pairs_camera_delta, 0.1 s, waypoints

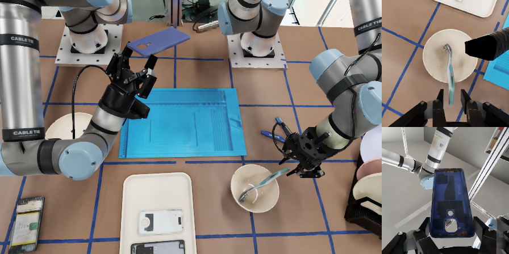R -117 -190 601, 49 -85 -18, -75 -51 42, 76. L 282 120 723, -28 55 78, -44 -80 41, 33. Camera 814, 7 -48 -88

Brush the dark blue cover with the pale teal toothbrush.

R: position x=+0 y=-8 z=+46 rotation rx=-9.0 ry=+7.1 rz=-0.9 grip=-40 | L: position x=+2 y=+1 z=+2 rotation rx=+0.2 ry=-0.1 rz=-0.3 grip=+1
